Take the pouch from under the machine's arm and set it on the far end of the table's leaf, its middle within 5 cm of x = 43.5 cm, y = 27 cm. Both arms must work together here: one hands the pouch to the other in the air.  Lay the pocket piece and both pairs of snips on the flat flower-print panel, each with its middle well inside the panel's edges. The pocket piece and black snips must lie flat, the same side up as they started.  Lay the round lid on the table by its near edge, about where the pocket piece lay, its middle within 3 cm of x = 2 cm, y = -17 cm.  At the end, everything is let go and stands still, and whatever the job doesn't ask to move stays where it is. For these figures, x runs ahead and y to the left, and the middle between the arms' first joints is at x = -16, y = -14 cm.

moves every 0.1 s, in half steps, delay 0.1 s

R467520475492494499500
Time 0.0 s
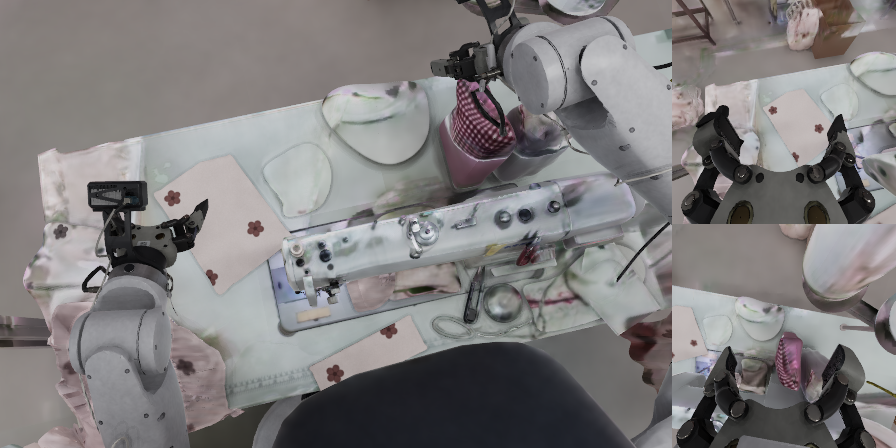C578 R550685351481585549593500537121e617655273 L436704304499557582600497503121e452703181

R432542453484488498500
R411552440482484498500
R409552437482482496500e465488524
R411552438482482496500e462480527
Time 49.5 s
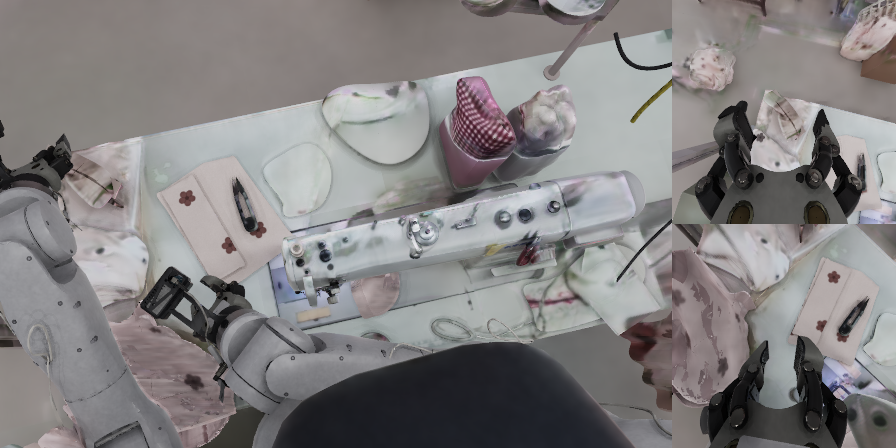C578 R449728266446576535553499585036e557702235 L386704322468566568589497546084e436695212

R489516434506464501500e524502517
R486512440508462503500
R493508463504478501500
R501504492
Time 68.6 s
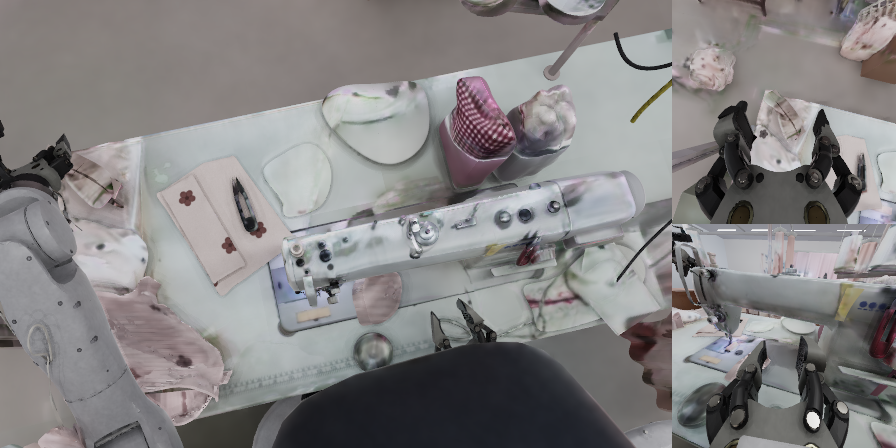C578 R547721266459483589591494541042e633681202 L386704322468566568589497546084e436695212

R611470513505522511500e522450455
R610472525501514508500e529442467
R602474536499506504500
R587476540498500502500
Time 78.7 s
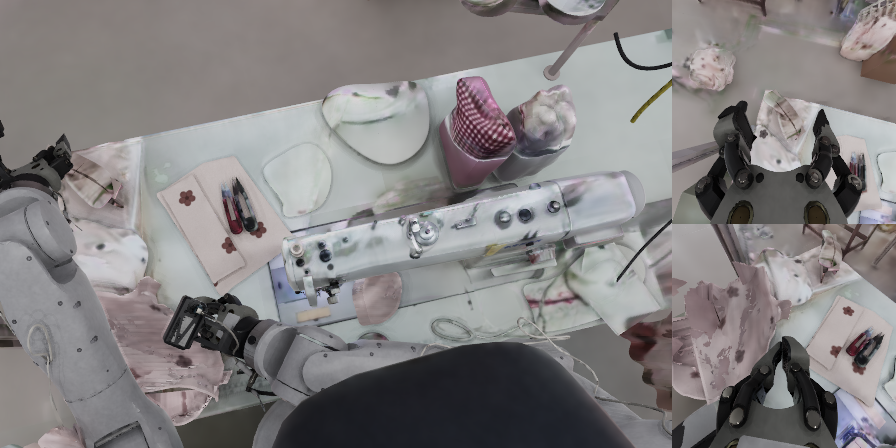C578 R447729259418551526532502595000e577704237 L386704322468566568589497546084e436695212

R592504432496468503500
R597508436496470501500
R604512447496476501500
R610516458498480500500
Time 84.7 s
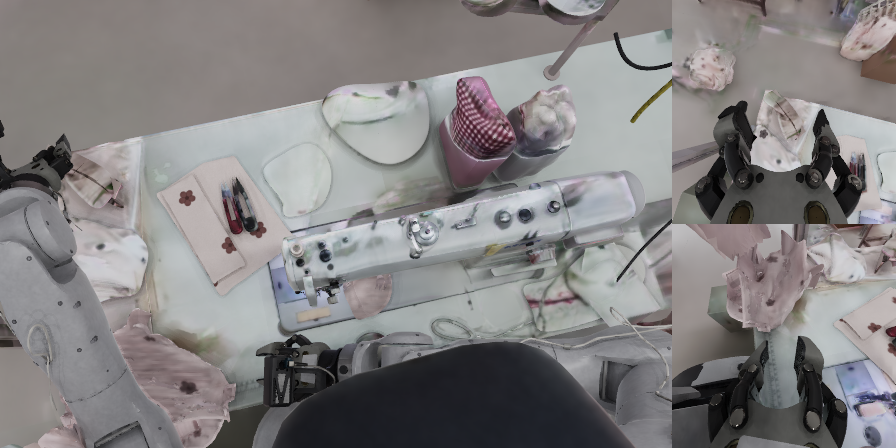C578 R468734240412547498498501600036e603698241 L386704322468566568589497546084e436695212

R382506478510490497500e378516522
R406514481510490499500
R427522484508492499500
R459528490
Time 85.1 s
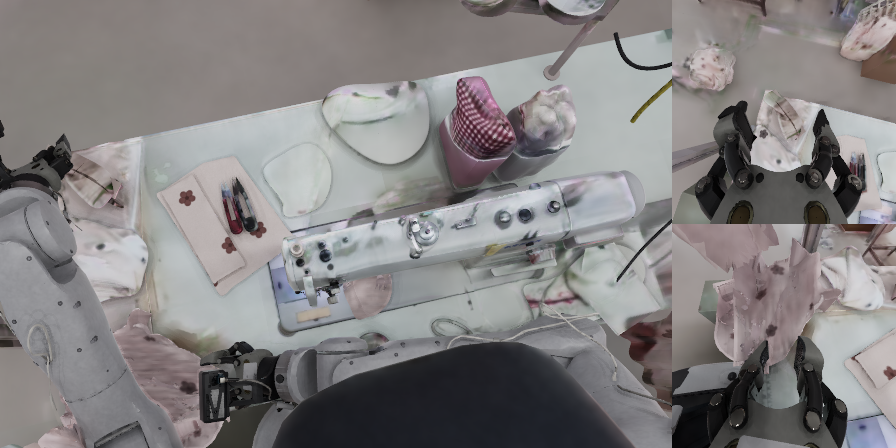C578 R446738237413550496491493599036e582702244 L386704322468566568589497546084e436695212

R481528493
R495526495
R499522494
R499516494
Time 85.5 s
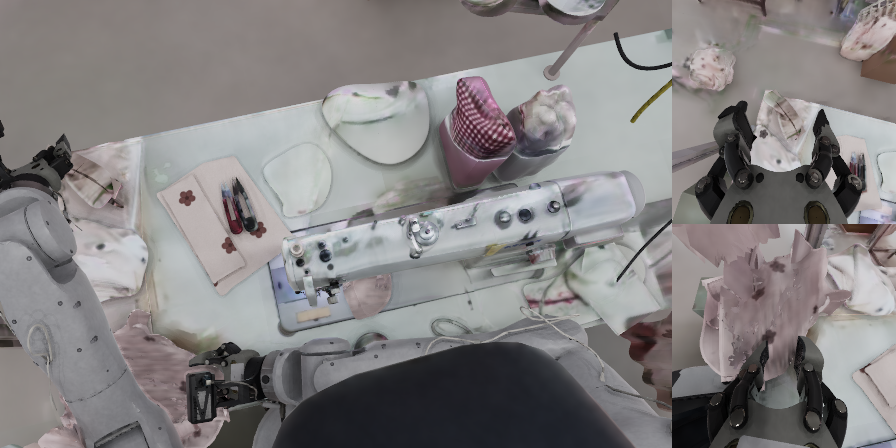C578 R443742237413549496491492599036e577702244 L386704322468566568589497546084e436695212

R501516494
R502512500500502498500
R503512504
R503510508500504498500
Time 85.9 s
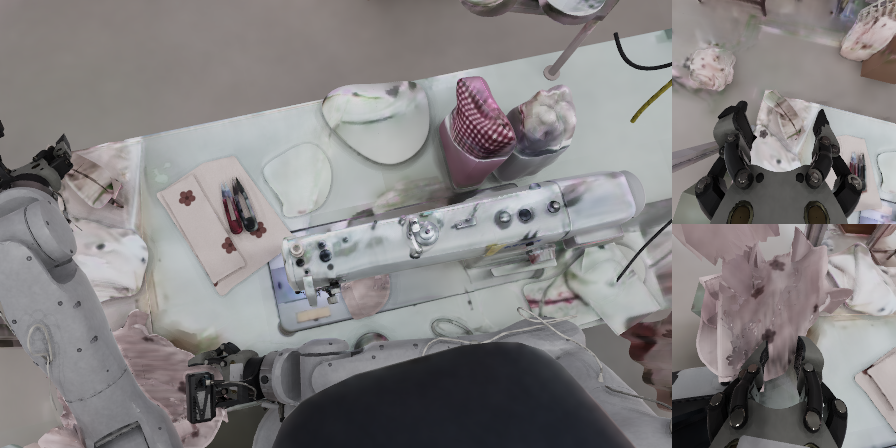C578 R443743237413549497492492599036e576702243 L386704322468566568589497546084e436695212

R502510512
R502510514500506498500
R504510517500506498500
R504510515
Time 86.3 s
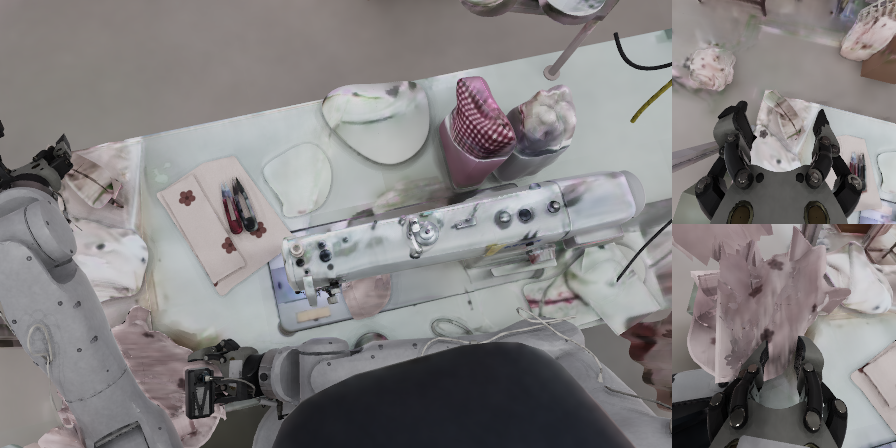C578 R442743239413549499494491599036e576702243 L386704322468566568589497546084e436695212

R504510515500504498500
R504510517500506498500
R504510517500506498500
R502510514
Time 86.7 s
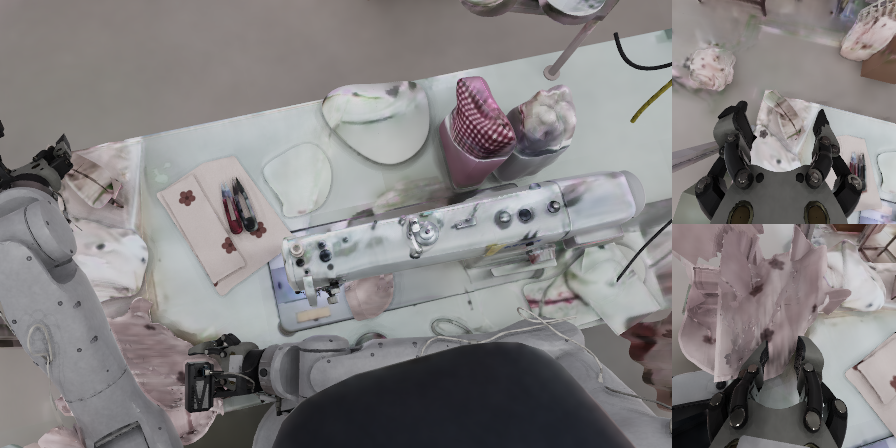C578 R442743242413549502497491600036e576703243 L386704322468566568589497546084e436695212

R502510514500504498500
R504510517500506498500
R504510519500506498500
R505510511
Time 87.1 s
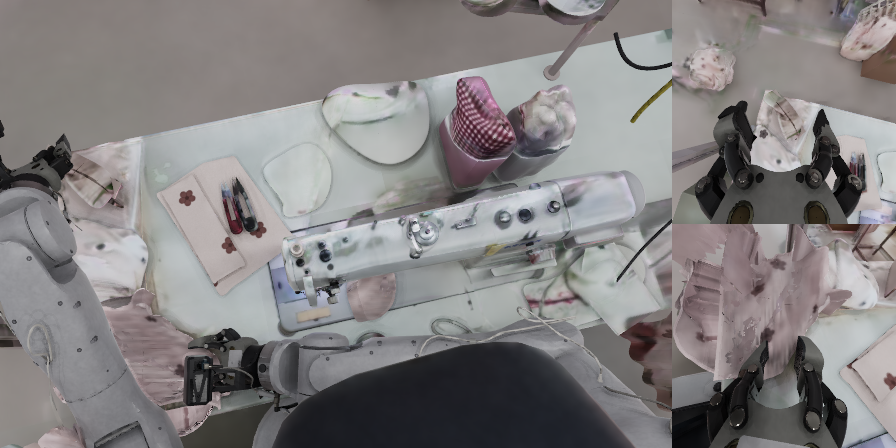C578 R442743245413548504500490600036e576702243 L386704322468566568589497546084e436695212

R505510505
R506510503
R506510503
R506510503
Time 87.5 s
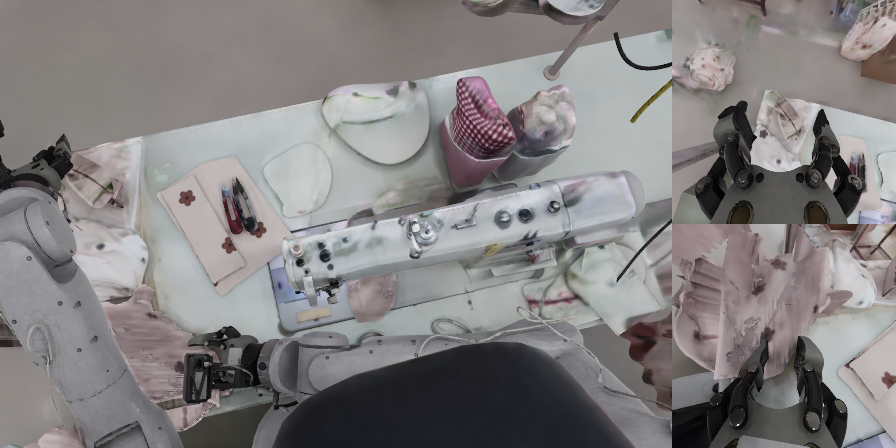C578 R442743245413549505501490600036e575703243 L386704322468566568589497546084e436695212

R504510503
R504508501
R504506501
R504506501
R504506501
R504506501
R504506501
R504506501
R504506501
R504506501
R504506501
R504500501
R504494501
R504482501
